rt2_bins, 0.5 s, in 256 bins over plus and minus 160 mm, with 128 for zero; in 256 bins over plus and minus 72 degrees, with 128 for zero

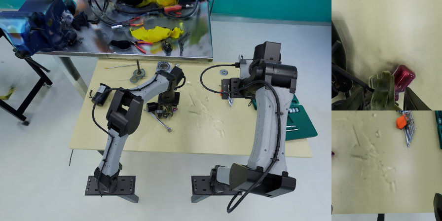R 275 -271 321, 48 -1 -88, 0 -100 1, 98. L 390 -33 52, 12 -9 -99, -17 -98 7, 41. Camera -119 -14 845, 51 0 -86, 0 -100 -1

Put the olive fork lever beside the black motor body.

0 128 128 128 128 128 128 0 128 127 128 128 128 128 153
